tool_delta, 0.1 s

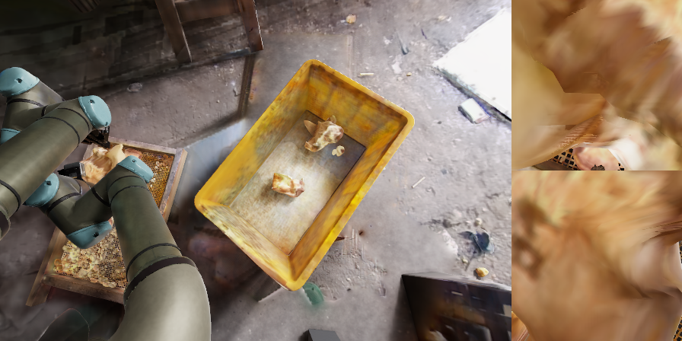R -551 758 119, -21 97 10, 94 17 30, 60. L -574 746 305, 2 99 -10, -98 0 -18, 5. Camera 967, -6 96 26, 100 6 0

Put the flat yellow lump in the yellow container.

R500510480500504503499 L508482484499500502499
